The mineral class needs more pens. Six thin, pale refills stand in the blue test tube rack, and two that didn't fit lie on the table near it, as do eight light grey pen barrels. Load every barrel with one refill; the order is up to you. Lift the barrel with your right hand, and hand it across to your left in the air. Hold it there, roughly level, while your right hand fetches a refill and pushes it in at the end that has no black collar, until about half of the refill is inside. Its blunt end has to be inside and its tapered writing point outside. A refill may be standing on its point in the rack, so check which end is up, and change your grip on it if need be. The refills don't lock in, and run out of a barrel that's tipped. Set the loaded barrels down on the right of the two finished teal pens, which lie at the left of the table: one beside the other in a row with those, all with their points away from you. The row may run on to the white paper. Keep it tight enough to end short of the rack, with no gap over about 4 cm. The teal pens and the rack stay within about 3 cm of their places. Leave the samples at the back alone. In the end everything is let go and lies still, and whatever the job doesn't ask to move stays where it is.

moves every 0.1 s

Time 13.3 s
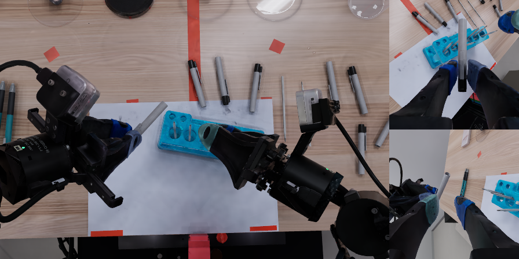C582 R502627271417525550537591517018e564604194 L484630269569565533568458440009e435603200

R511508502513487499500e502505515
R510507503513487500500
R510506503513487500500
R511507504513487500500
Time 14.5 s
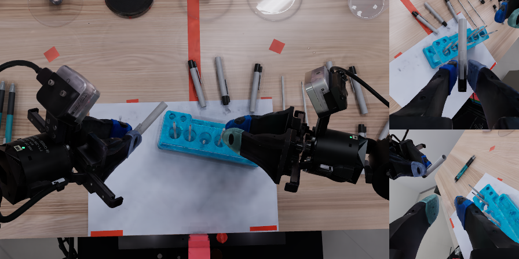C582 R508632271404514523525576560018e587586233 L484630269569565533568458440009e435603200

R502498503
R502499502
R501499502
R502499502
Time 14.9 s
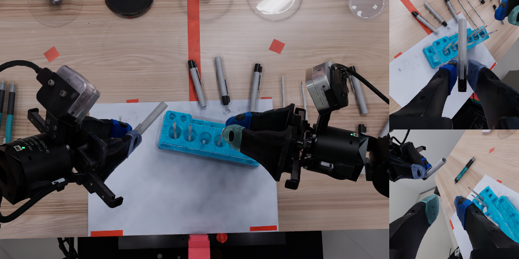C582 R508631271404513523525576560018e587586233 L484630269569565533568458440009e435603200

hold
hold
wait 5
R502502499503500499500
R504503498506500498500
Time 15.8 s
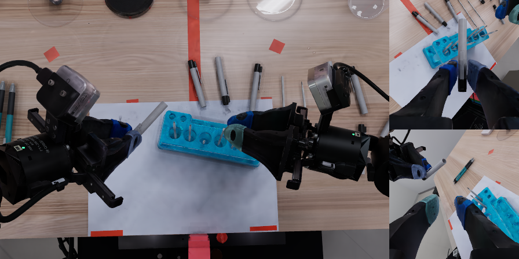C582 R509631271404513523525574562018e587585233 L484630269569565533568458440009e435603200

R509507495511499495500
R513510494514499493500
R517512495516500492500e502507480
R517512494517499492500e501507478
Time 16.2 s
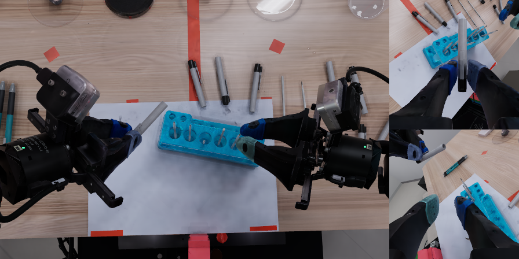C582 R514634269404517523529555578018e588586228 L484630269569565533568458440009e435603200

R518512494516500493500
R517513493516499492500
R517513493517499492500
R517512494518499492500
